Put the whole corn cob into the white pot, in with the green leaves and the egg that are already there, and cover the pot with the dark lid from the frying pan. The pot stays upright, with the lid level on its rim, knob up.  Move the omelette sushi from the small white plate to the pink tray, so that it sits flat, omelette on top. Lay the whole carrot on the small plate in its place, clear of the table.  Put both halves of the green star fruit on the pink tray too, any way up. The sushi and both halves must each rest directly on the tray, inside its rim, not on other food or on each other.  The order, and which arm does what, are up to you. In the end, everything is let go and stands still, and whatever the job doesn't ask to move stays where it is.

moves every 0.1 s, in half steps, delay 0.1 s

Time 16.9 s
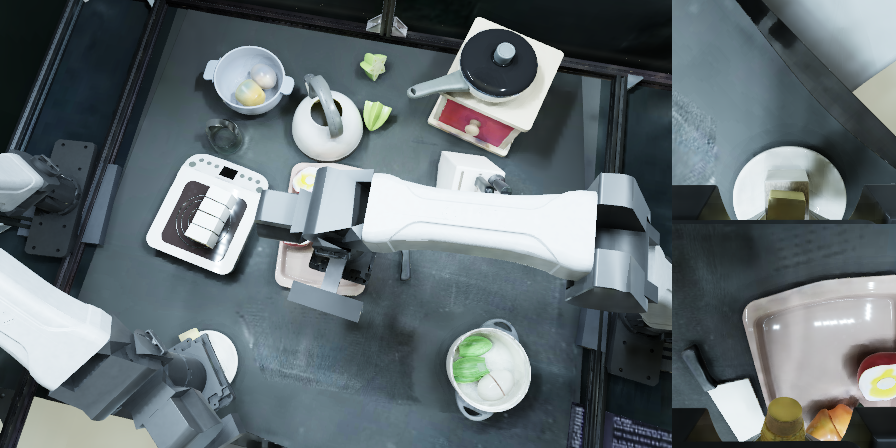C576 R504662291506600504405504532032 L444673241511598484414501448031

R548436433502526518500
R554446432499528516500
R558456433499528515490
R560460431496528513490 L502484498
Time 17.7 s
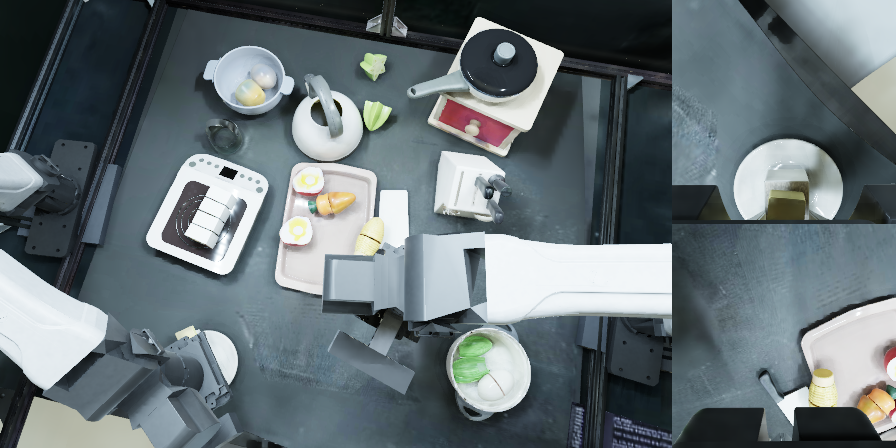C576 R517651274494600504412493547000 L444672241511598484414501448031

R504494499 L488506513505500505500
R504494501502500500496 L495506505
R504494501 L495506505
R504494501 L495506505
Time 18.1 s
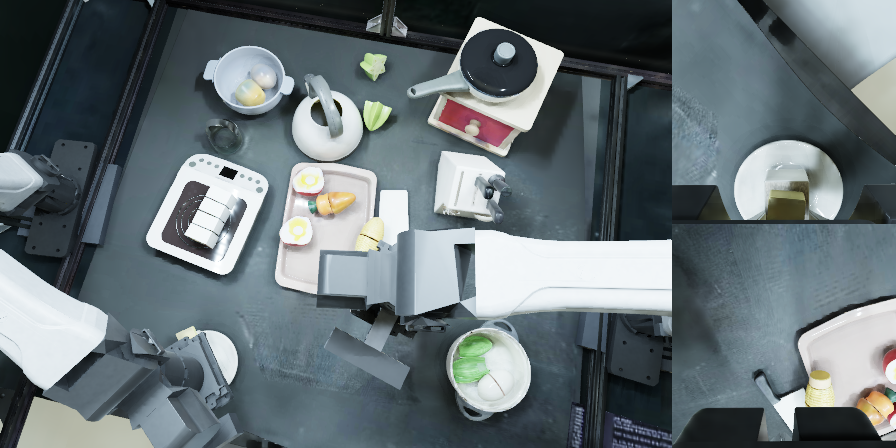C576 R516652274495600504412493547000 L443672241511598484414501448031

R504494501 L495506505
R499496515500500498506 L495506505
R492496530497498495506 L495506505
R478496543493496495540 L497506505
R464498552492494500540 L497506505
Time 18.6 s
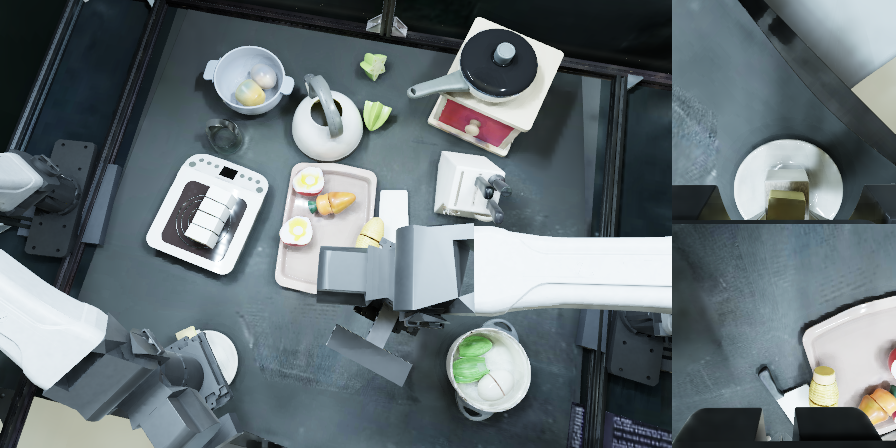C576 R517651277498600503412496547015 L443672241511598485414501448031

R467502547492492502533 L497506505
R472504532492490502512 L496506503
R476508521493492504510 L496506503
R477514517495492505507 L496504503
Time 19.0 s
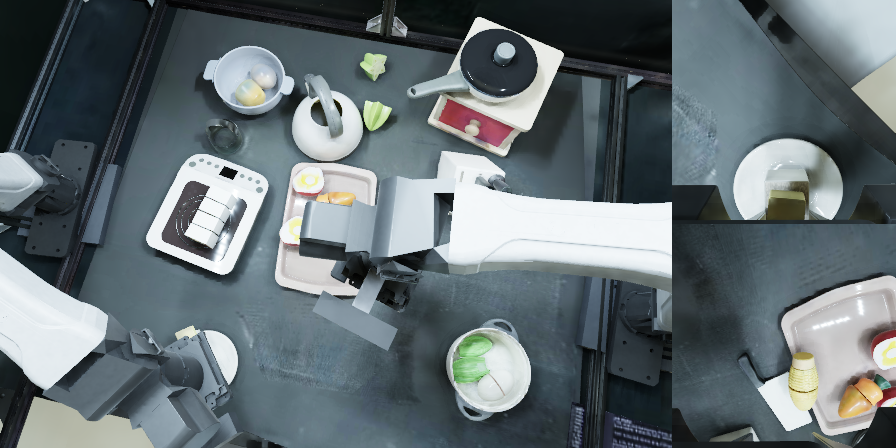C576 R514651284498600500411498546050 L443672241510598485414501448031

R479516516495494507500 L498504502
R479518516497494507500 L498504502
R487520515497496505500
R491524514
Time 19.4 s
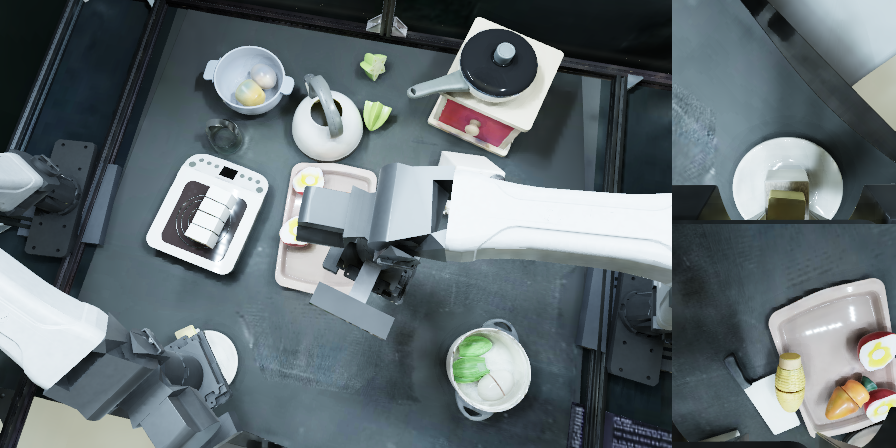C576 R510651286492600499410493543056 L443672242510598485414501448031

R494528511496496501500
R500526508
R503526504495498495500
R504522501495498495500
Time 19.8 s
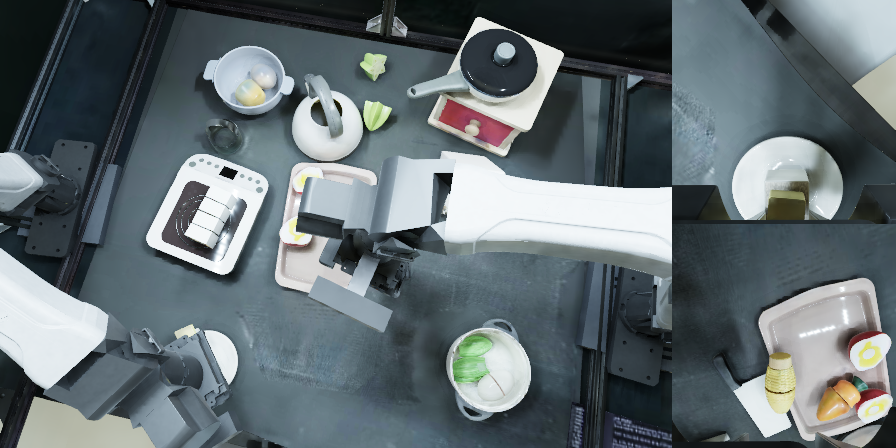C576 R509652288490600499410492543056 L443672242510598485414501448031

R502520502
R502518502
R502518502
R502514502
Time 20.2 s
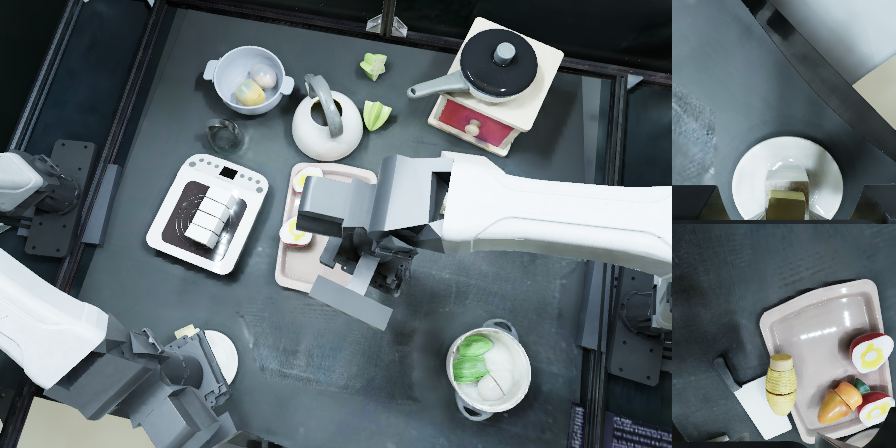C576 R509654288491600497410493542056 L443672242510598485414501448031

R502508502
hold
hold
hold
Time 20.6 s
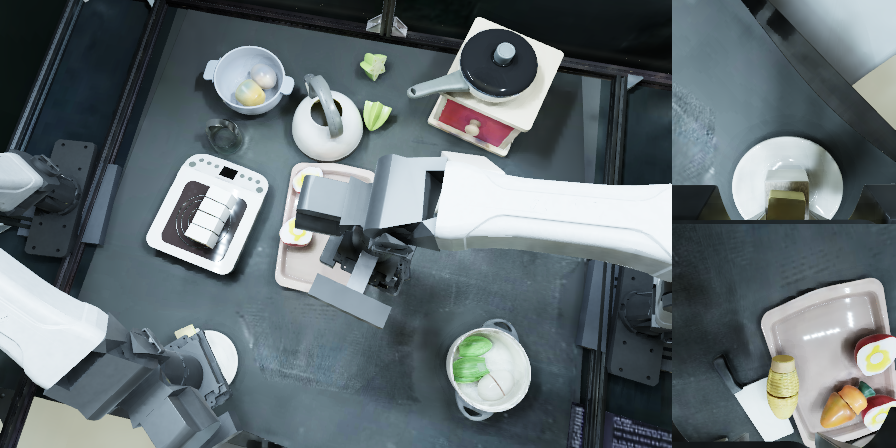C576 R509655288492600497409494542056 L443672242510598485414501448031

hold
R500520500
R498540500502498500500
R498556498
R500558498
R500550498
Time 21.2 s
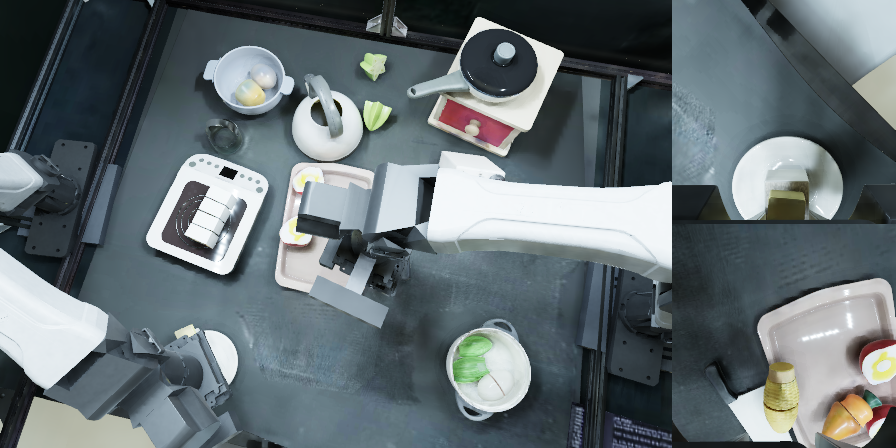C576 R509662288492600497409494542056 L443672242510598485414501448031

R498536498
R497528496
R495524497
R497522496
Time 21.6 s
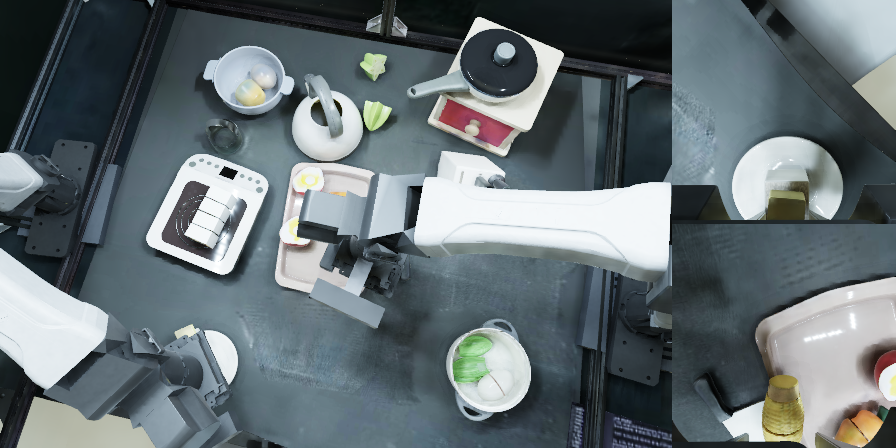C576 R509667288492600497409494542056 L443672242510598485414501448031

R497522496
R499516496
R497514496
R498516498
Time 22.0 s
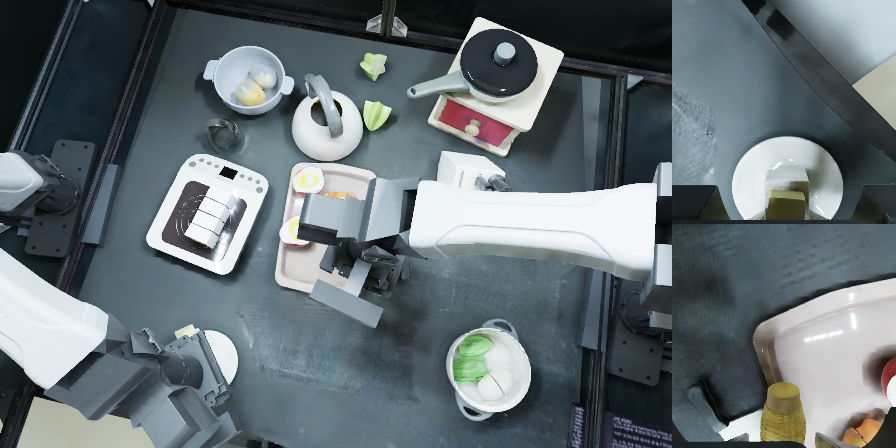C576 R509670288492600496409495542056 L443672242510598485414501448031

R498518498
R499514496
R499508496
R497504496
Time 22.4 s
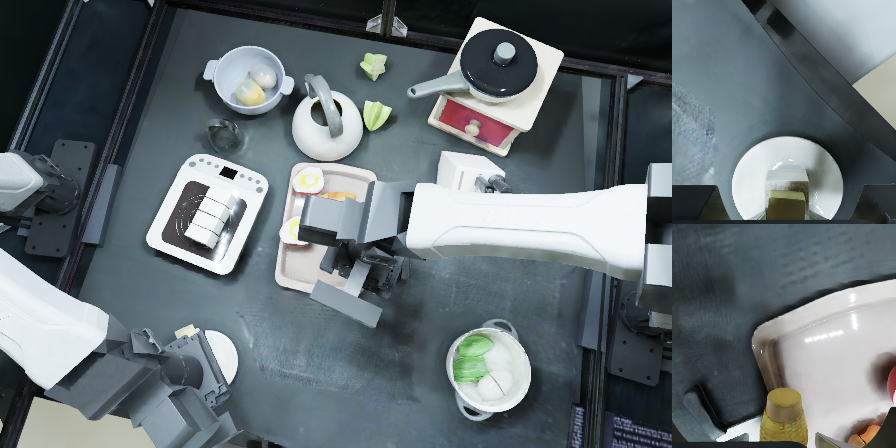C576 R509672288493600496409495542056 L443672242510598486414501448031

R498502498
R498502498502500500495
R498502498502500500495
R498502498502500500495
R498500500500500502495
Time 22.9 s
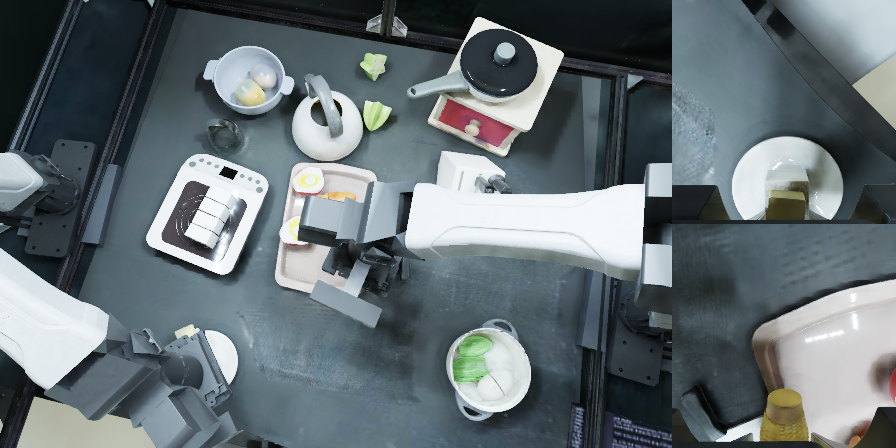C576 R509672288493600496409495542050 L443672242510598486414501448031

R498500500500500502495
R500500500500500500495
R502498500500500500495
R500498500500500500495
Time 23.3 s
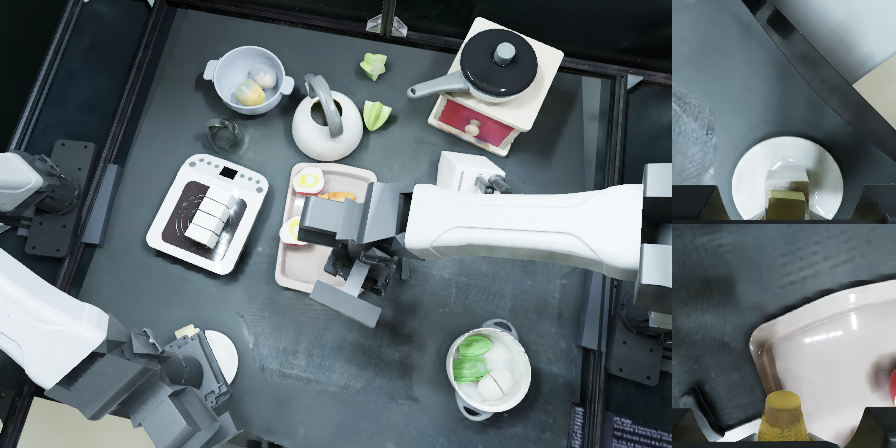C576 R508673288492600496409494542036 L443672242510598486414501448031

R500498498500500500495
R500498500500500500495
R500498500500500500495
R500498500500500500495
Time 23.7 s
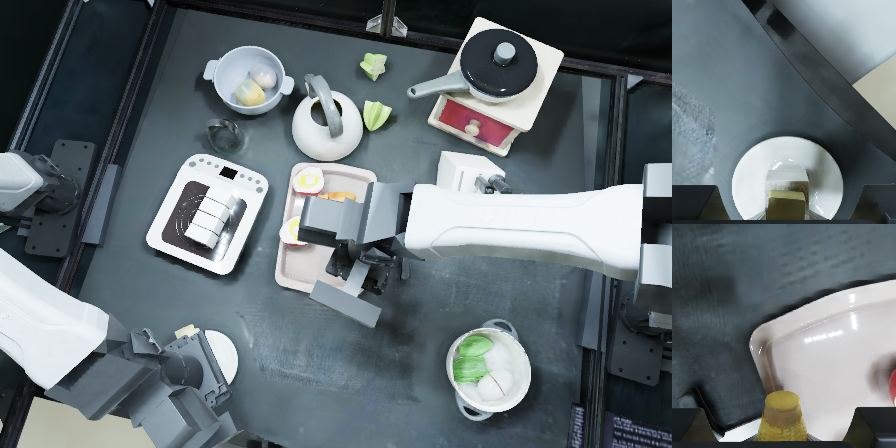C576 R508673288492600496409494542034 L443672242510598486414501448031

R500498500500500500495
R500498500500500500508
hold
hold
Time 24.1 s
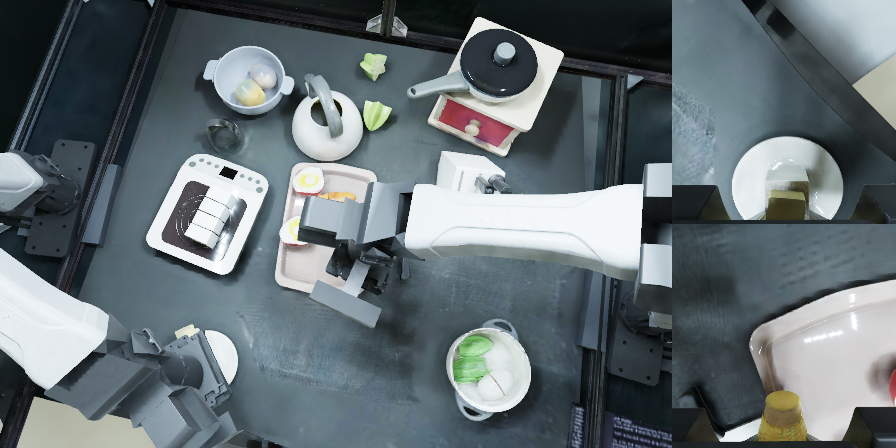C576 R508673288492600496409494542033 L443672242510598486414501448031

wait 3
R496476501
R494454501
R493428493501504504500
R485408489502510510500
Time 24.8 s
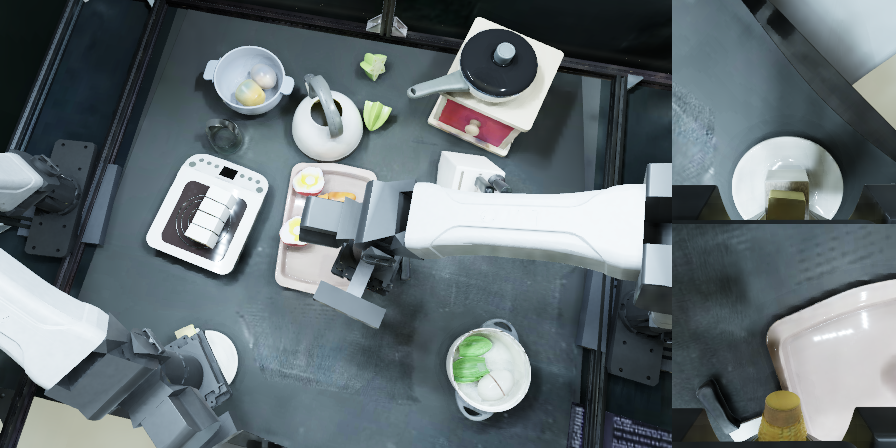C576 R511671287498600495409500542034 L443672242510598486414501448031

R487404484500512512500
R498402468501516514500
R509406453501520516500
R523412442501522514500
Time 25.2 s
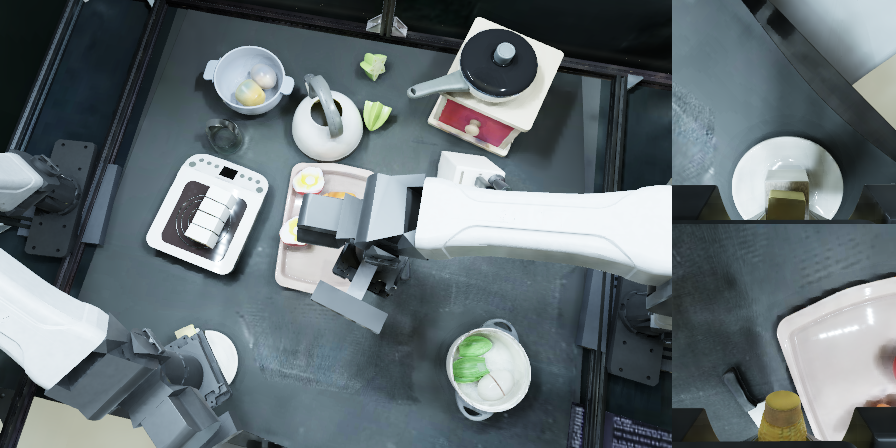C576 R514660284499600495412501547034 L443672242510598486414501448031

R540430435500524510500
R554450432499524504500
R560462433498526500500
R562468431496526501500 L502482498
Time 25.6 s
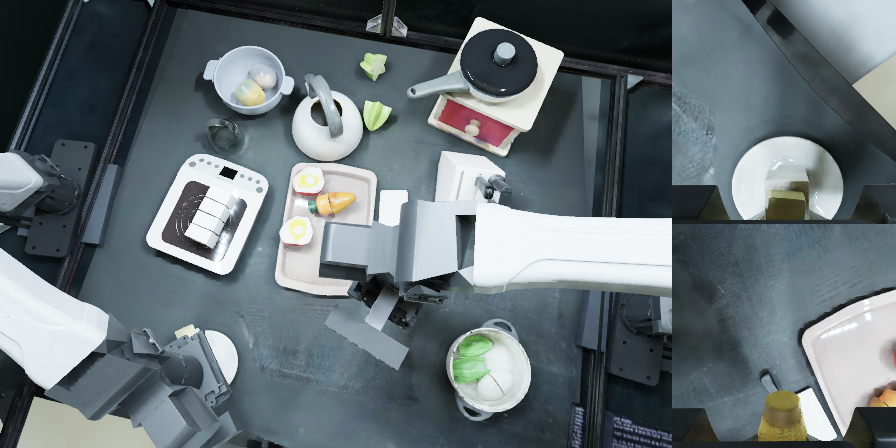C576 R521652273497600495416500554034 L443672242510598486414501448031

R562472431496528503500 L504466497
R562474431496528503500 L505450495
R559482429496528503500 L524424487495490493500
R557488429496528503500 L540404484489482488500
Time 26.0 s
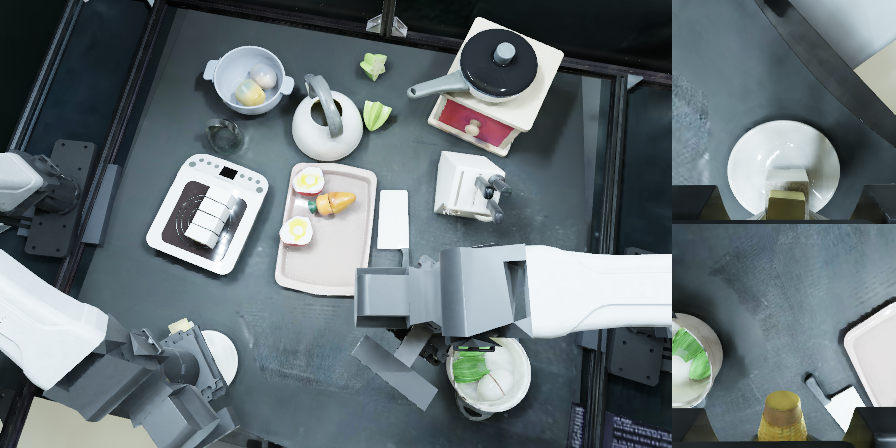C576 R531650263499600495422502563034 L440670244505599490414499448031

R557494429496528503500 L546390485489474486500
R537492452497522505500 L542408487489478486500
R537498452497524505500 L555412501488472482500
R540506447497524507500 L563414518488468482500
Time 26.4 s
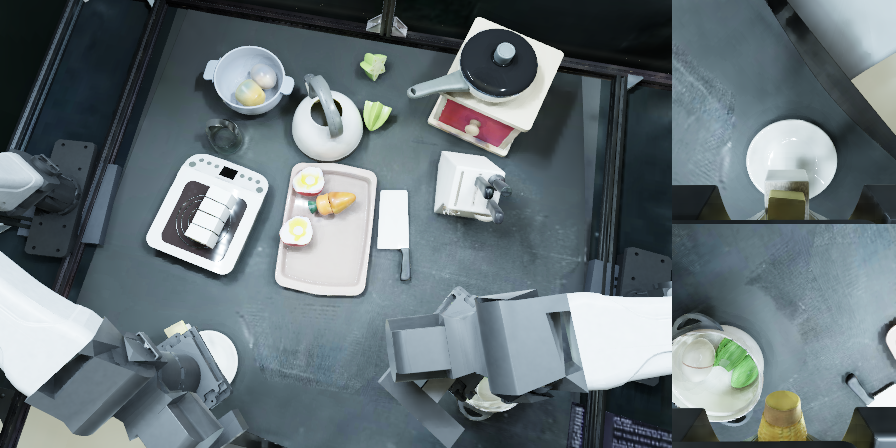C576 R539650254499600495428503570034 L444662244507599490420500441031

R554514434496524503500 L573406530490462482500
R547522440496524503500 L585406536488460480500
R537530450496526503500 L587412538487460478500
R532534457496526503500 L584424542490462482500
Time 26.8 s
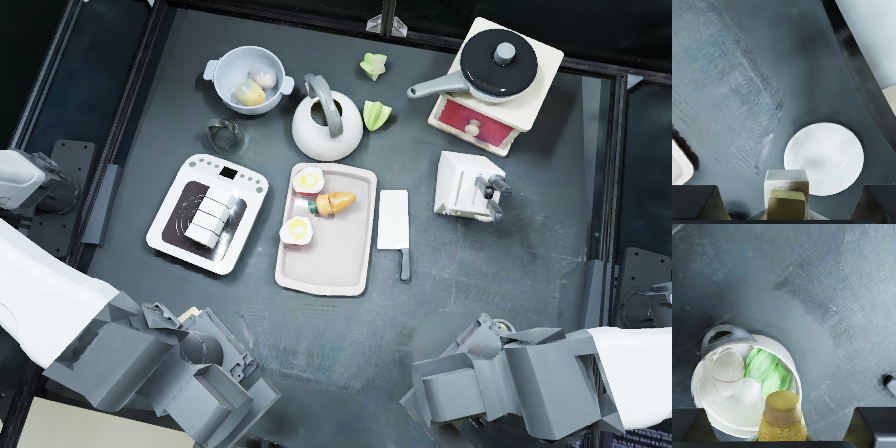C576 R546656245499600495434504575034 L454654250512599491433502426031

R523520471496520503500 L581436547493462483500
R513502483497514505500 L585450546493462483500
R500492490495508507500 L581464549493464485500
R496490491495506507500 L580482551496462489500
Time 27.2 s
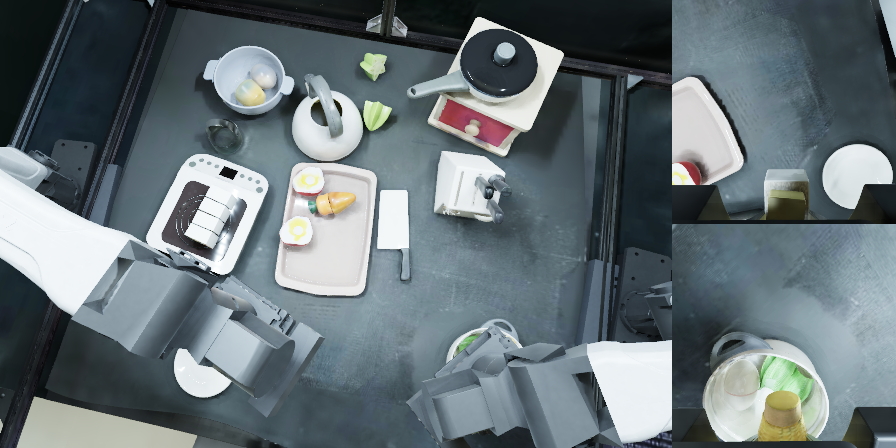C576 R550659243501600495439505579034 L465649258519598491446503416031

R498492492497504507500 L580494551496462491500
R498492492497504507500 L583498549496462489500
R498494492497502505500 L583504547495462487500
R499496494 L578508542495464487500
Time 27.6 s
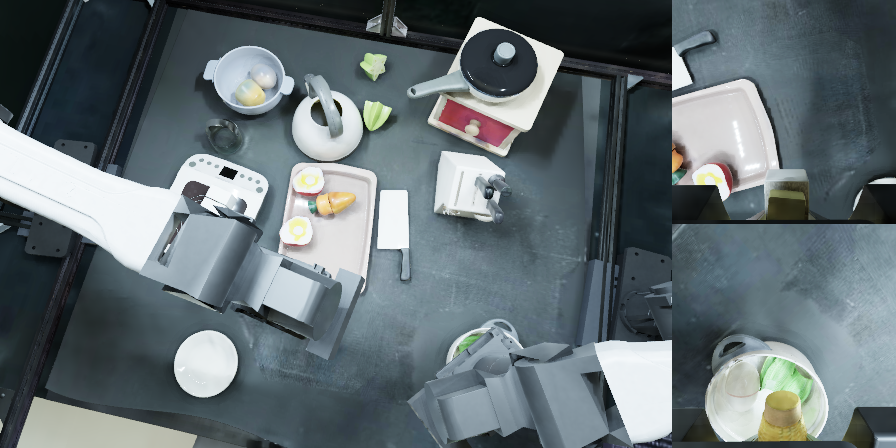C576 R549658242498600494441503581034 L477652268523597495465503406031

L568508535494468489500
L556504527496472491500
L549502519496476491500
L543500512496480489500
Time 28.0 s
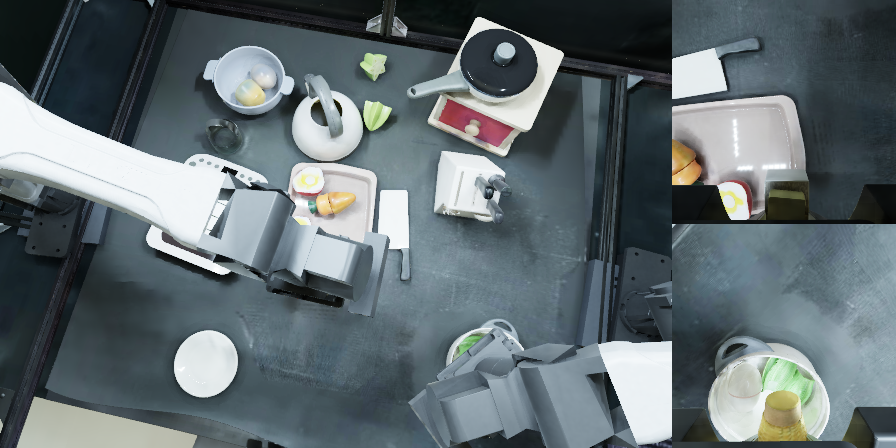C576 R549658242498600494441504581034 L483658273524597497479503402031

L538498509496482489500
L533498510496484493500
L527500511497486495500
L527502511499486494500
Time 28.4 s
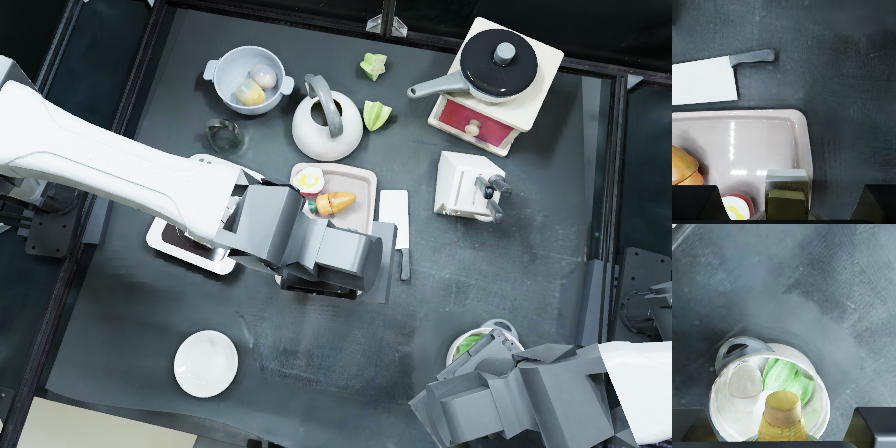C576 R549658242498600493441504581034 L487660274526596498485502401031

L527500511498488492500
L524500509499488494500
L520500510499488496500
L515500511499490496500
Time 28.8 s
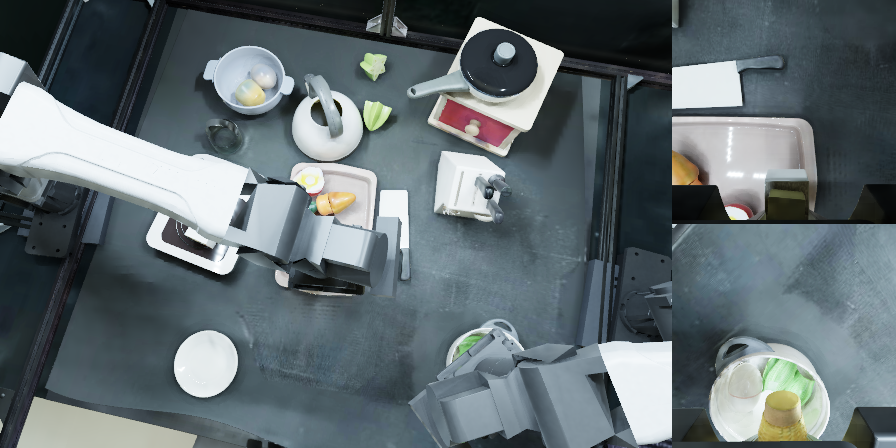C576 R549658242498600493441504581034 L489661275528596498489501401031

L516494507499492496500
L514490507499494496500
L510490508499494496500
L510490508
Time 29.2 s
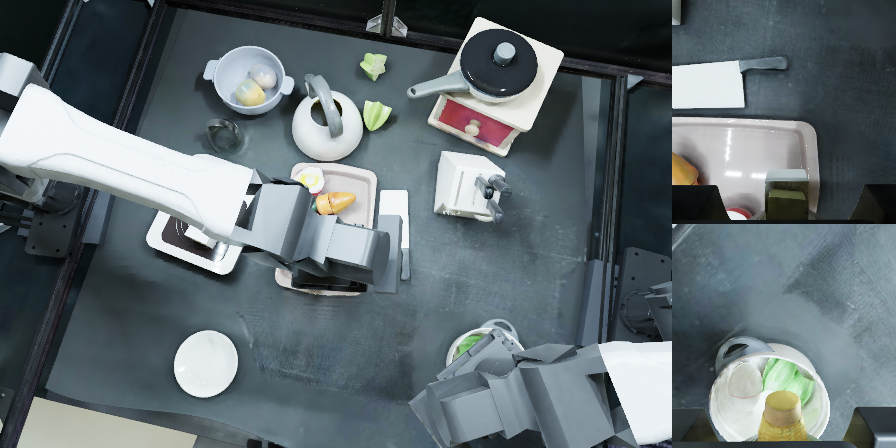C576 R549658242498600493441504581034 L489662275528596498490501400031

L509490506
L509490504
L509490502
L506490501
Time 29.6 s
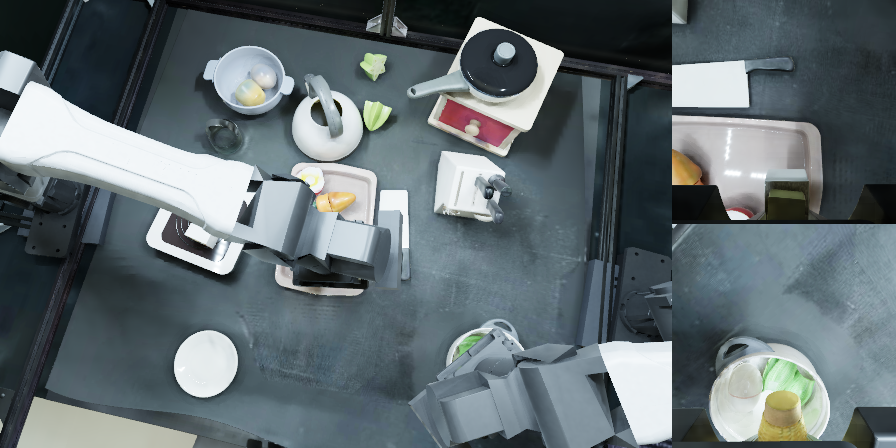C576 R549658242498600493441504581034 L490662276529596499493501400031

L506490499
L506490499
L506490499
L506490499
L506492499
L504492499
L502494500
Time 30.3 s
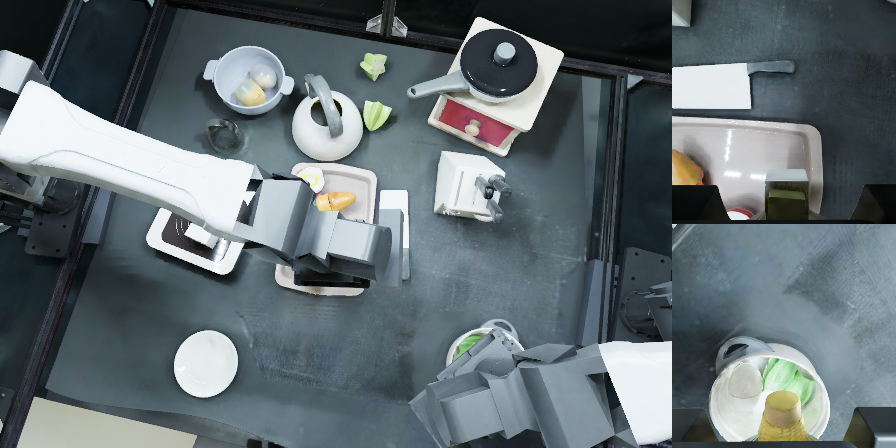C576 R549658242498600493441504581034 L490662276529596499493501400031

L502496500
L502496500
L502496500
L502496500
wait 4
R499518496500502500505 L501520504
R498536492500504500500 L504542509
R503548495 L496562511
R512552500501506494500 L476586513502500512500
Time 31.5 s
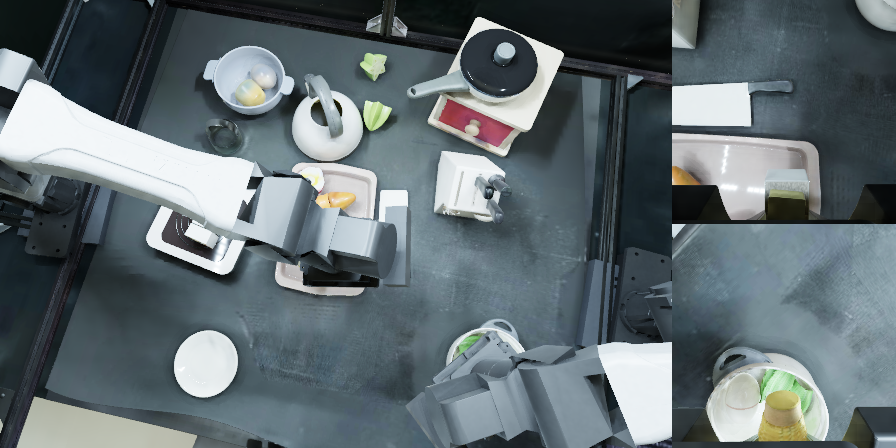C576 R547661241493599492441502580033 L496662276537593497494499400031

R513550502502506491500 L465588511504502518500
R515546503502504489500 L463584507504502518500
R513534504502504489500 L465572507504502518500
R513524504502504491500 L465564507504502518500
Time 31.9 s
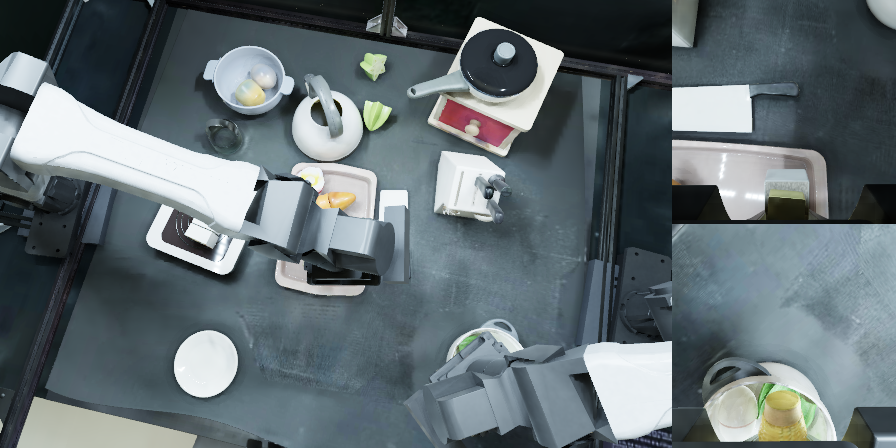C576 R547665241493599492441502581033 L496666276538593497495499400031

R511518502502504491500 L467558507504502518500
R511516502502504491500 L466556505504502518500
R511516502502504491500 L467556507504502518500
R511516502502504491500 L467556507504502518500
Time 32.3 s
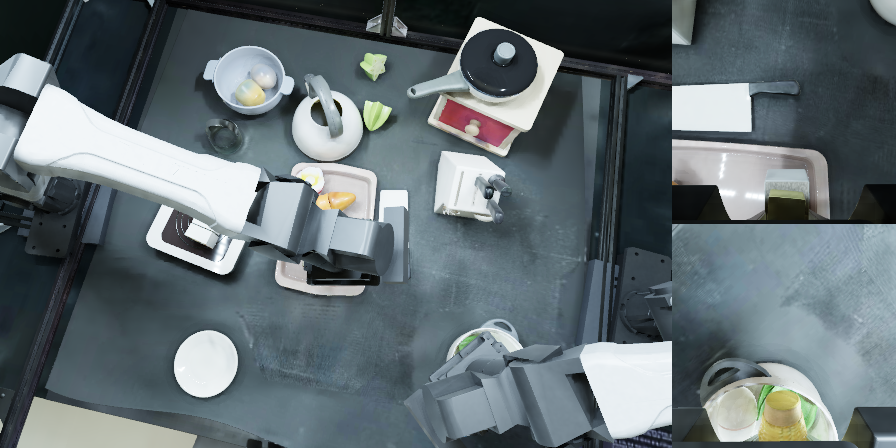C576 R548666241494600492442503581033 L495668276536593497495499400031

R509512502501502494514 L470548504503502516514
R507508503501502496513 L480528502502502510513
R504504501502502498508 L492506500501502504509
R502502502
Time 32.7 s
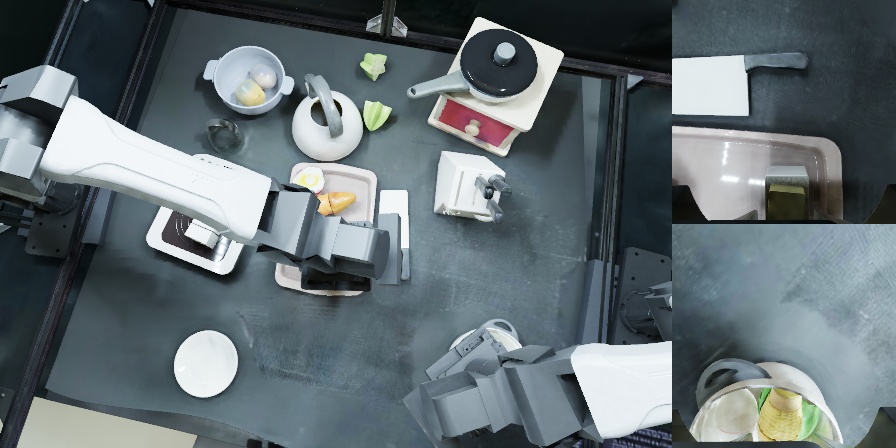C576 R549668241496600493443504582044 L492674277530595499494501400040

hold
hold
hold
hold
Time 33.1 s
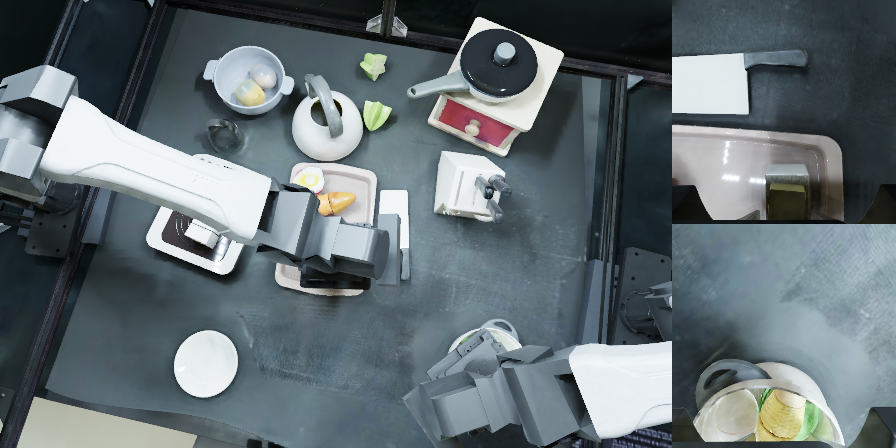C576 R549668241497600493443504582044 L491674277530595499494501400043

R502478502 L502478498
R502458502 L504458497
R494416501499504504500 L512418500499494496500
R473378499499508515500 L531380500496488491500
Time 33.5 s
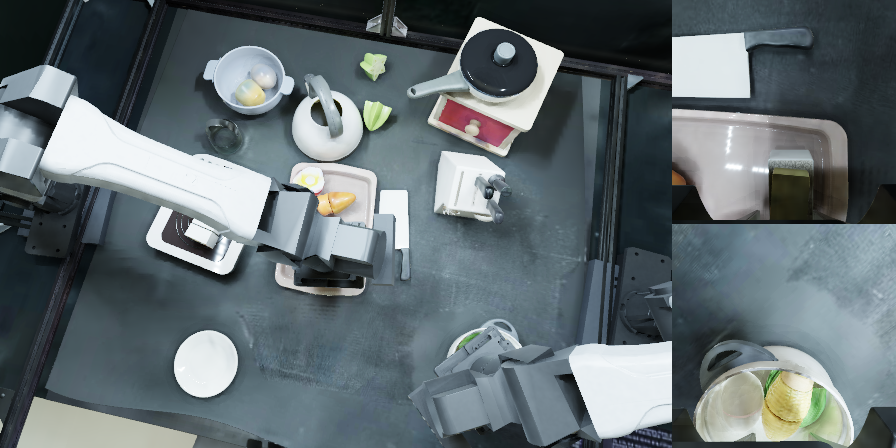C576 R555665242507600496444507582044 L487672279522598501494503400043

R460358522499524527500 L542366528493474487506
R463360550502536532500 L544368558493462487506
R476390572504540528500 L538404580494456489509
R480412582507538525500 L537436582496458489505
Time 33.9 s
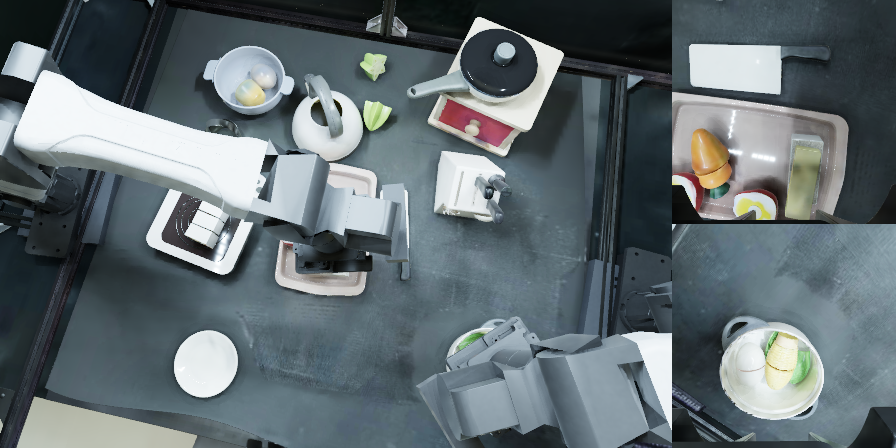C576 R553646247499600495455504589044 L490657286520598503507502400051

R486426580507534523500 L527460576496464493500
R485442558506522519500 L522470549499476494500
R486444560506522521500 L526490536499478494500
R489444569508524521500 L525512532501478496500
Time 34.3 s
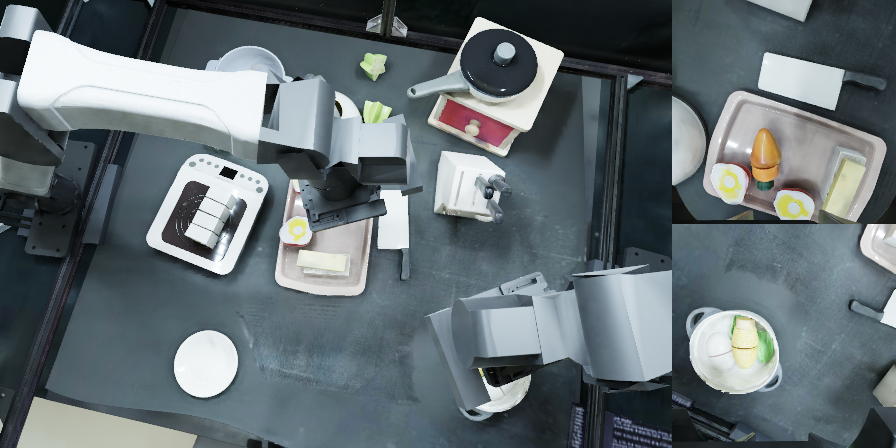C576 R553640257494600498469500595044 L491653297520598505522501402055

R493438587508528521500 L521532535502476498500
R489444567508520521500 L521526533502478498500
R489446569510518520500 L511514522502484500500
R495448576510520518500 L504510511502490500500
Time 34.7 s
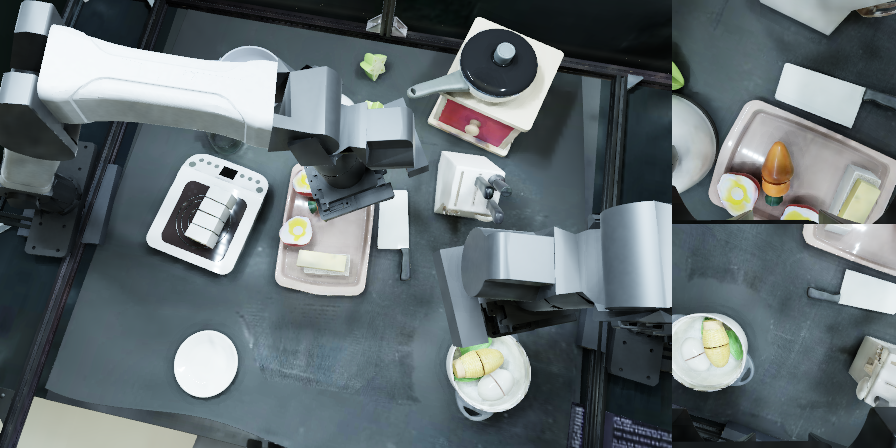C576 R553635267491600501484497599044 L493657301519598507530501405055

R498444592510524518500 L505506503502494500500
R496450572512516518500 L505504503
R498452572511514516500 L505506503
R502454579511518516500 L505506503
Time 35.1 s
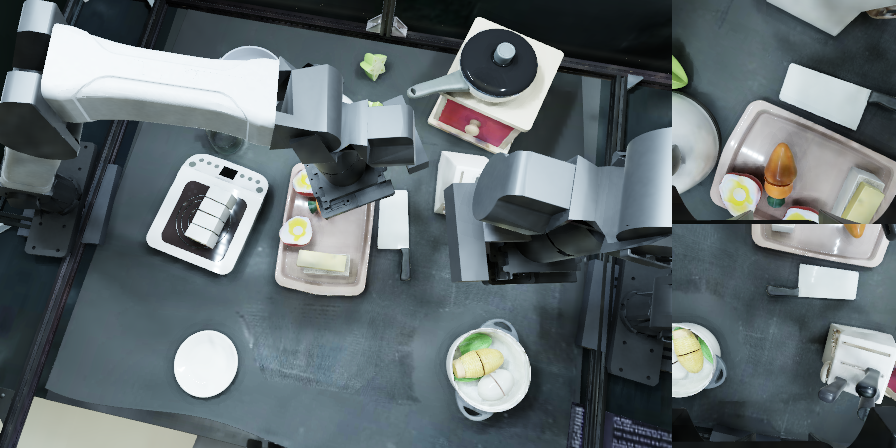C576 R554632278488599505498495600044 L493657301519598507531501405055

R500450594512524518500 L505504503
R498458572509514515500 L505502503
R498462572509514513500 L504500501
R500468580508518511500 L504498501
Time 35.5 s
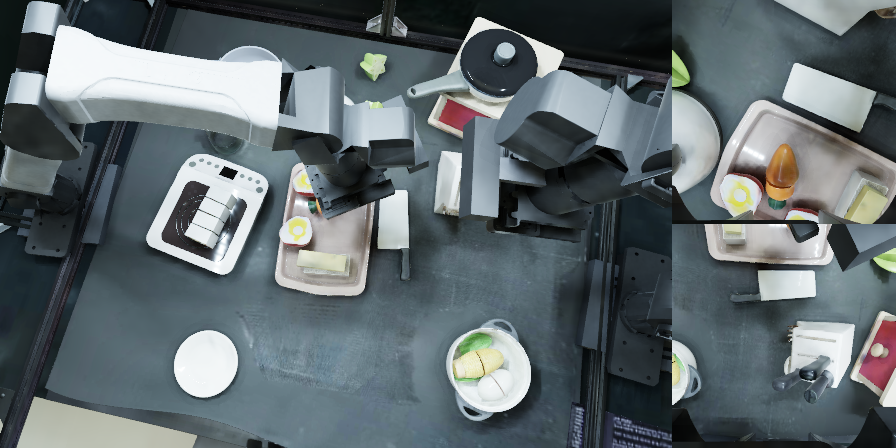C576 R555627290483598510512492599044 L493658301518598508532502405055

R502466593509522513500 L504496501
R500470571506514511500 L504496499
R500468571507514513500 L504496499
R500468580507518513500 L504496499
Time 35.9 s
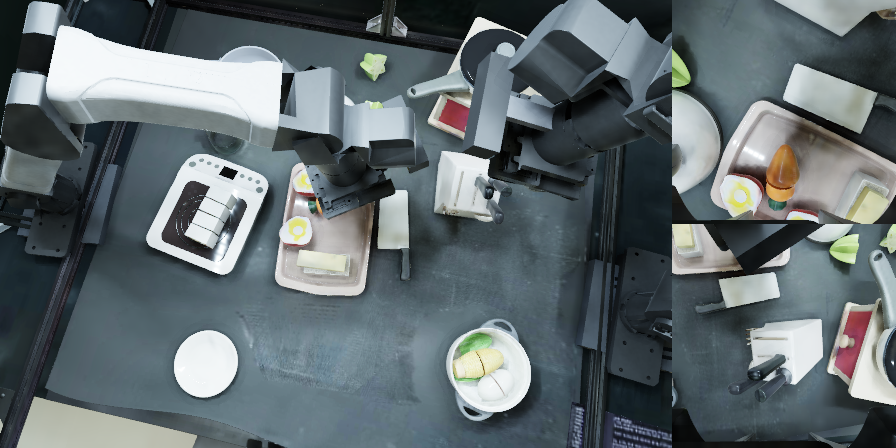C576 R557626301483598513524491597044 L493658302519598508533502405055

R502466593507522515500 L504496499
R500472569507514513500 L504498499
R500474569505514513500 L504496499
R497472578505518515500 L504496499
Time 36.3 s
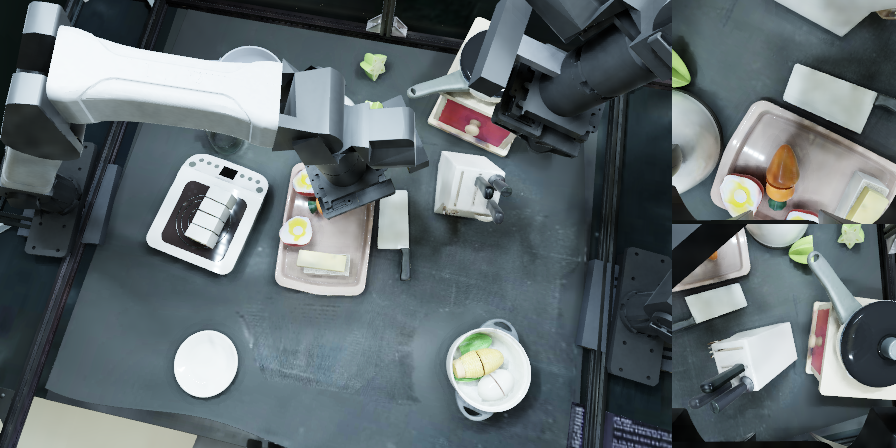C576 R558624313482597516537492593044 L494658302519598508533502405055

R501470596505524517500 L504496499
R500474571505516513500
R500476569505516513500
R500476573505518515500
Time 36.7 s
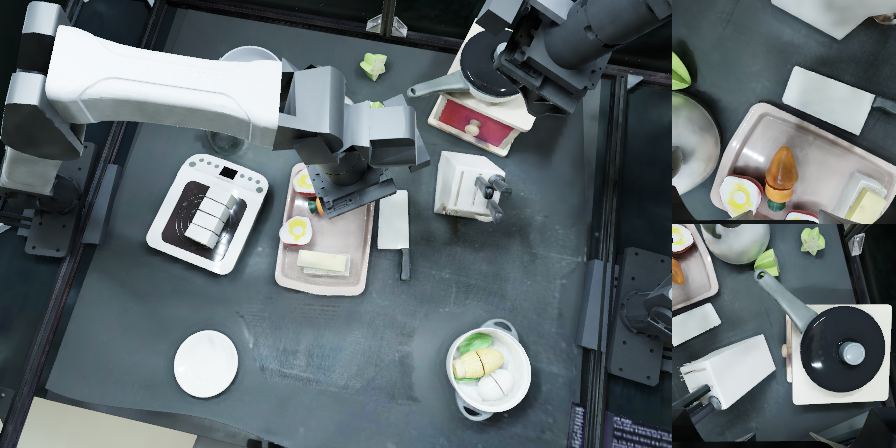C576 R559623325480596519548493588044 L494657301519598508533501405055

R504476579503522516500
R506478570503520514500
R501480557502516512500
R499482547502514512500
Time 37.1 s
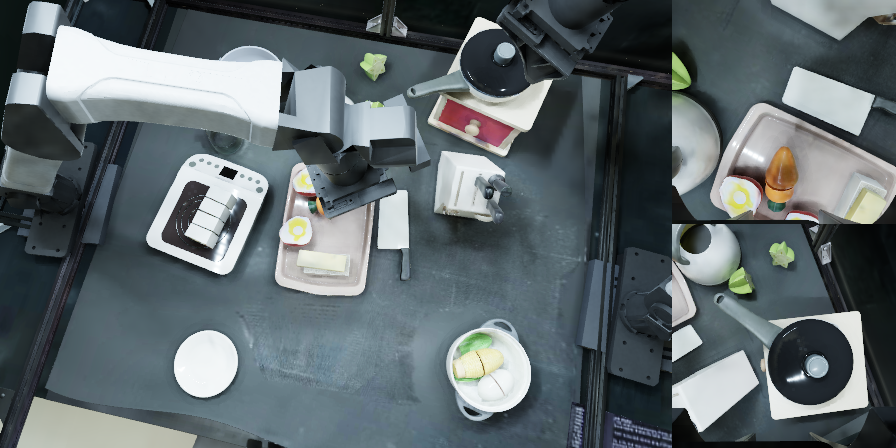C576 R560622336478595521557495582044 L494657301519598508533501405055

R498482543502512512500
R501482536504512509500
R500482533504510509500
R502482528504508507500
